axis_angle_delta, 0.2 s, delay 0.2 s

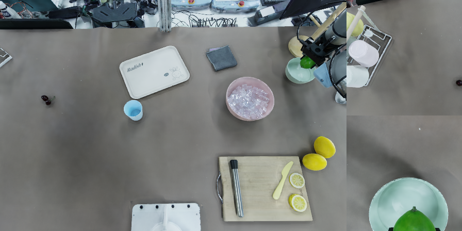R 692 -642 109, 8 -12 -99, 82 57 0, 54. L 597 743 314, 16 3 -99, -20 -98 -6, 88. Camera 198 -31 823, 34 -1 -94, -2 -100 0

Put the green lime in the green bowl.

right position: -0.4 0.2 -3.3; rotation: -0.29 0.88 0.38 0.2; gripper: 1.4
